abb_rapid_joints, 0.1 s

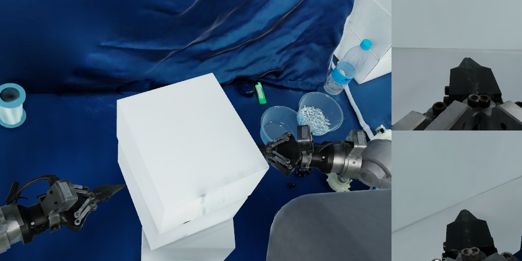R joints -139 -4 91 121 74 9 -38, 370 -60 264, 20 96 -17, 98 -20 2, 0. L joints 113 -38 -80 -129 -59 9 61, 293 187 262, 41 -90 -18, -91 -41 -2, 0. Camera 2 201 982, 49 -20 -85, -10 -98 18
T_ROB_R: MoveAbsJ [-138.9,-4.3,91.3,120.8,74.3,9.5,-38.4], vmax, fine, tool0;
T_ROB_R: g_MoveTo 0.0;
T_ROB_L: MoveAbsJ [112.7,-37.5,-80.5,-128.5,-59.1,9.0,61.2], vmax, fine, tool0;
T_ROB_L: g_MoveTo 0.0;

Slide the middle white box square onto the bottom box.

T_ROB_R: MoveAbsJ [-144.0,-7.3,87.5,118.1,70.9,16.4,-35.9], vmax, fine, tool0;
T_ROB_L: MoveAbsJ [113.3,-37.9,-72.5,-125.5,-54.6,2.2,60.3], vmax, fine, tool0;
T_ROB_L: g_MoveTo 0.2;
